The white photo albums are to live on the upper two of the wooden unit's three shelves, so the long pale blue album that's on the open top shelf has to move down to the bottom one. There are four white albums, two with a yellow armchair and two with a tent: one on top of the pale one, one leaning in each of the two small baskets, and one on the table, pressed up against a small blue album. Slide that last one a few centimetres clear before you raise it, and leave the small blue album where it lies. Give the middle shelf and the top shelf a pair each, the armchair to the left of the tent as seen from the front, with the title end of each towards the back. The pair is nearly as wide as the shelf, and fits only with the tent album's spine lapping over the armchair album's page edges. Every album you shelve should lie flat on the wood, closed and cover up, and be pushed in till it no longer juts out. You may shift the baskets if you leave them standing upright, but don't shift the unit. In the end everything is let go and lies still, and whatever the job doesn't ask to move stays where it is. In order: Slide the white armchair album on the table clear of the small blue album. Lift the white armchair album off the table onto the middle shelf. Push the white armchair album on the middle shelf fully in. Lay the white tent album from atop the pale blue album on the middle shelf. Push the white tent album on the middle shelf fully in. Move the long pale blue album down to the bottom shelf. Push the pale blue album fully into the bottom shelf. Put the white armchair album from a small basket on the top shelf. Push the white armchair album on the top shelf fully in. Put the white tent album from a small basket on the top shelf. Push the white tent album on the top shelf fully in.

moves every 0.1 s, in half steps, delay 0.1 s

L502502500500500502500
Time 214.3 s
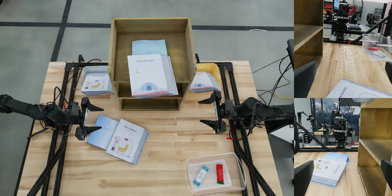C565 R556703324400492502502499600080 L451709320600504499499491400080

L503510495506502509500
L505520493512506520500
L508530490516508529500
L510538488518510537500
L511548485519512545500
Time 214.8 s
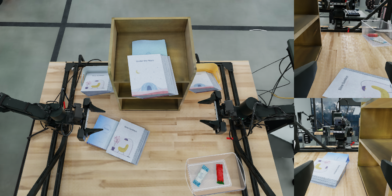C565 R556703324400492502502499600080 L452713318598519496496499400080

L509554486520516549500
L507558484519518551500
L503560485515518552500
L499560486511518553500
L498558488508518551500
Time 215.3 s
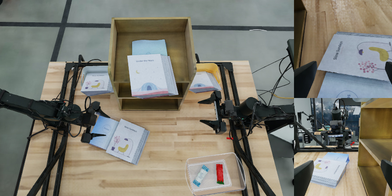C565 R556703324400492502502499600080 L454727315579560490481509402080

L495552487506518548500
L494548489503516542500
L494538493501512533500
L494528493499508525500
L497516495499504516500
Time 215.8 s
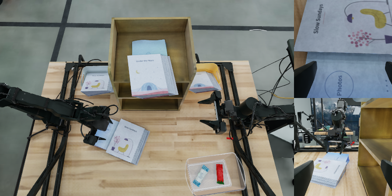C565 R556703324400492502502499600080 L452739313550585483466501406080

L498508498499502506500
hold
hold
hold
hold
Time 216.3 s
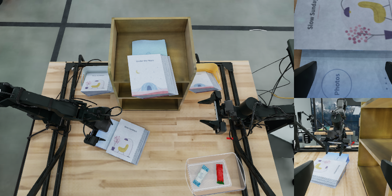C565 R556703324400492502502499600080 L452741312546587482465499406080

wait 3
R489498494508498490475 L502510500
R479496488514496481475 L506518499
R477494488516496478484 L506520499
R477500488516496480500 L506520499
R475502489519496482500 L504524497
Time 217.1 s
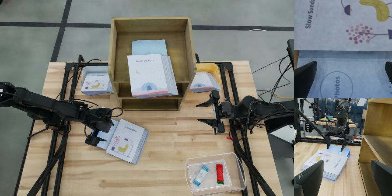C565 R552702322400504499498490600056 L453744312546587482465500406080

R479500488517496484500 L504522499
R478506490515498485500 L513512495
R476512491515498485500 L519504492
R475512489517496484500 L523500491
R480506492514496487500 L517500492
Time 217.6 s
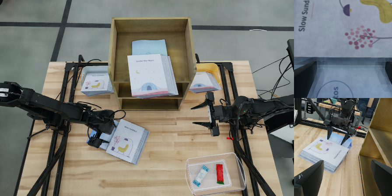C565 R547704319402518497493477597056 L456747311545587482464499407080

R480510494512498487500 L515500495
R478516492513498485500 L519500494
R475516489515496485500 L521500492
R476514491516496487500 L521500492
R478516490514496487500 L519500494
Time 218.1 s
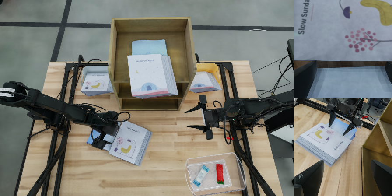C565 R541709317405532497485467593056 L460747309545587482464499407080

R478514492514496487500 L519498494
R478516490514496487500 L521498492
R476518493514498487500 L521500492
R483512495510498490500 L513500495
R483512495510498490500 L511500496
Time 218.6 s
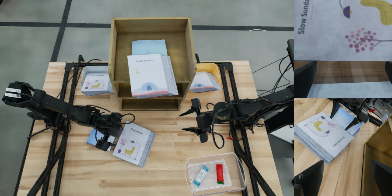C565 R536712315410543498478458588056 L464748308545587482464499407080

R480514494512496489500 L515500495
R476516491514496489500 L519500494
R476520491514496487500 L519500492
R482516493510496490500 L515500493
R482516493510498490500 L509494496
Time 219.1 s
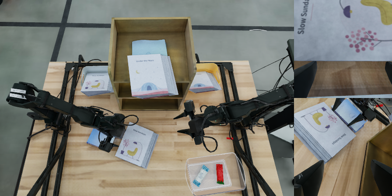C565 R531716313414551500471452583056 L468748306545587482464499407080

R478516492513496491500 L502492500
R476516493513496491500 L500490502
R476516493512496489500 L500488500
R478516494512498489500 L500490500
R480516494512496489500 L500490502
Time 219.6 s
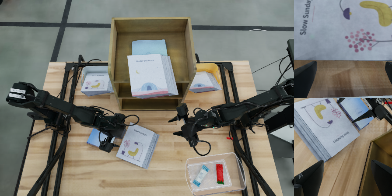C565 R526720312418558502464447577056 L468746306545587482464499407080

R478518492513496491500 L500490500
R478520490514496489500 L498488500
R476516491514496489500 L498488500
R481514496511496492500 L502488502
R482516493511496492500 L510496498
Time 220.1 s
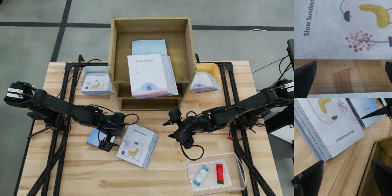C565 R521724310424564506457442569056 L468743306545587482464499407080

R480514492513496493500 L519500492
R478518490514496491500 L523504491
R476518491514496491500 L525500491
R484510493509498494500 L515500495
R486510491509496496500 L506506499
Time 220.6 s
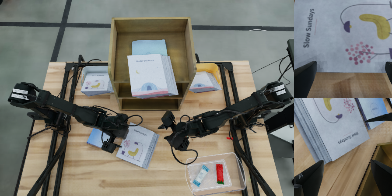C565 R516728308428568510450439562056 L472743305545587482464499407080

R482512489511496496500 L502512500
R477516486515496493500 L500516500
R475512487515496493500 L500514500
R486508493509496496500 L500510500
R488506492510496498500 L496508503
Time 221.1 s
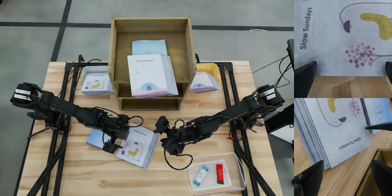C565 R511731305431571514445435553056 L473746305545587482464499407080

R485508489514496497500 L492506502
R483506485516496499500 L491508504
R487506486514496497500 L493508504
R489502488510498498500 L494508501
R490500490510496500500 L492508502
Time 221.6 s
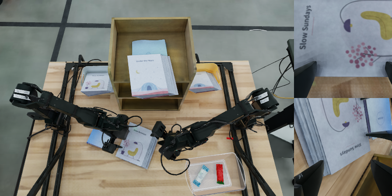C565 R508732302431570519442431544056 L472746305546587482464500407080

R492500489512496500500 L491510504
R492502489514496499500 L493508504
R492498489513496502500 L493508504
R492500491510496500500 L492510502
R492498491510496500500 L492510502
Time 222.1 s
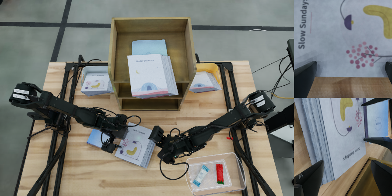C565 R506732300430568523441427535056 L471747306546587482465500406080

R493496493510496500500 L492510502
R495498495510496500500 L494508501
R494496493510496500500 L494508501
R494496493508498500500 L496506501
R494494493508498500500 L495508503
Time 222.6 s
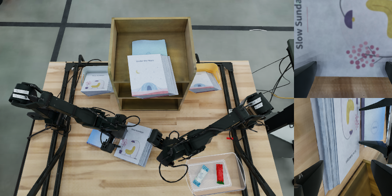C565 R504731298429566526440425527056 L470749306546587482465500406080

R494496493508498500500 L494508501
R497498496 L496508501
L496510501
L495512503
L495510503
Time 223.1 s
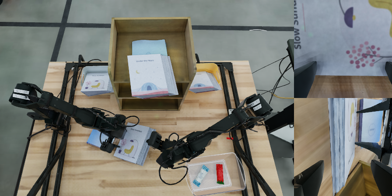C565 R504730297429564528440424523056 L469750306546587482465500406080

L494508501
L498504500
hold
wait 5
R483506506497498496500
R465512509494498493500
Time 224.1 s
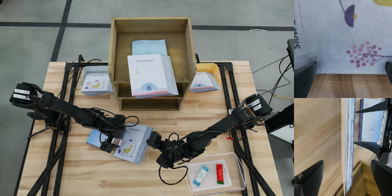C565 R503731297429565528439424523056 L468751307546587482465500406080

R460518512
R464524512
R469526510
R474524511
R481520506
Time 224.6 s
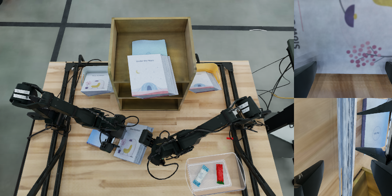C565 R495736300431568526437426524056 L468751307546587482465500406080

R483514506
R487512505
R488508502
R491510504
R493504504
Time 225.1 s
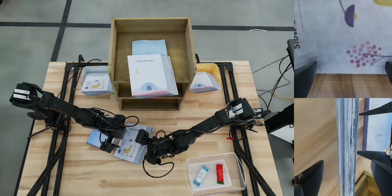C565 R491740301431568526437426524056 L468751307545587482465500406080

R496506501
R495506503
R492506502
R493504504
R496502501500500500460
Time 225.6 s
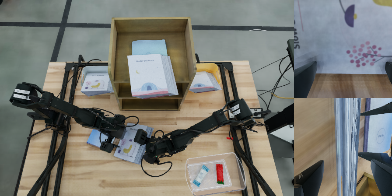C565 R490741302431568526437426525056 L468751307545587482465500406080

R500500500500500500460
R500500500500500500460
R500500502500500500476
R502502500500500500479
R500500502500500500479
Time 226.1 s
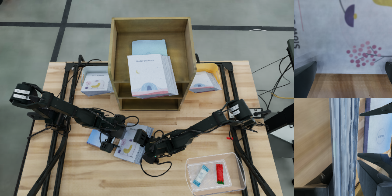C565 R489741302431568526437426524022 L468751307546587482465500406080

R500500500500500500479
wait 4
L494490501
L489480504
L485472505
L485472505
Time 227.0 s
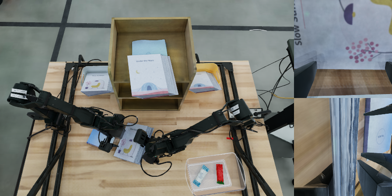C565 R489741302431568526437426524022 L466749307545588483465500406080

L487474507
L487476507
L487472505
L485470505
L487472505
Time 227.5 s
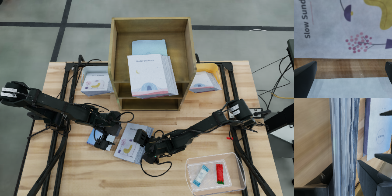C565 R489741302431568526437426524022 L463743309545588483465499406080

L489474504
R500488500 L492478500510504490475
R502476498 L494482499521506481475
R502478500 L496490499519506484485
R498472500 L496490499519504484500
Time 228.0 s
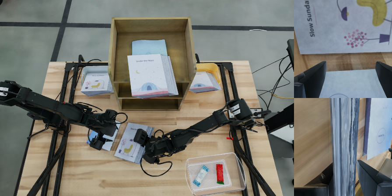C565 R490740302432568526436427524022 L460738309551585488462510408057

R500468500 L495488497522506479500
R500470500 L494490499517504484500
R500472502504502507490 L496486499519504482500
R503470505507502513490 L493486497522506479500
R505478503504502509490 L494490499517504484500
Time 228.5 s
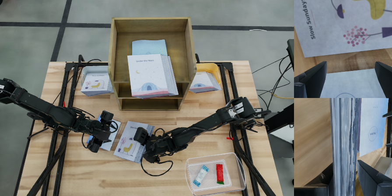C565 R490735302430566527438425524022 L459735308562578499460531414056

R506474507505504513490 L494488501517504482500
R507468507508504517490 L491484498522506477500
R510464510510506520490 L489478496527506474500
R510460508511506522490 L487476497529506474500
R513466512512508520490 L487476497529506474500
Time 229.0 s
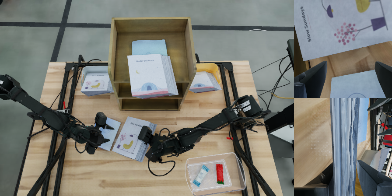C565 R492728304423555533449416520022 L457731307576564510463554425056

R513462512511508522490 L487476497529506474500
R515462511511508522490 L489472494527506472500
R516462509511510522490 L488470492527506472500
R516460509511510522490 L489468488527504474500
R516458509511510522490 L493466487527502474500
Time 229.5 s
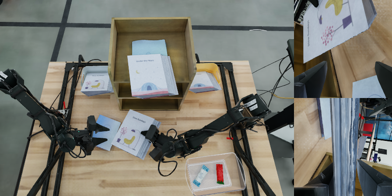C565 R495720306417536543466407513022 L455725305589541518475579444056

R518458511510510520490 L496462482528502476500
R521458512510510520490 L496460482528500476500
R520460510508510521490 L500458478527498480500
R520458510509512523490 L503458477525496481500
R522456508508512521490 L513458473523496485500
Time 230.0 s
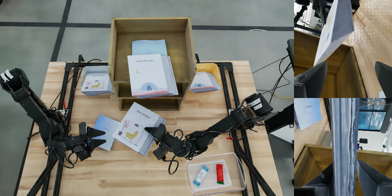C565 R499710309416517552484401506022 L454715300596518523491593465056

R524456507508512519490 L519458472522494487500
R515472505504508511490 L518466476517492492500
R506490501 L515478483513494495500
L516482487509494496500
L514484487507496496500
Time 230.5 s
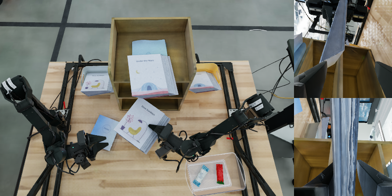C565 R502704310418505558494400501022 L458708294595506530499598481056

L513486491508496498500
L513488493508496498500
L515488495507496496500
L513490495505496497500
L511492496504496499500
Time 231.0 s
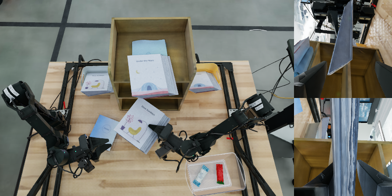C565 R502704310418505558494400501022 L462705292594502533502599489056

L509492494504496499500
L507494494
L506496499504498499500
L508496500
L510494498502498498500
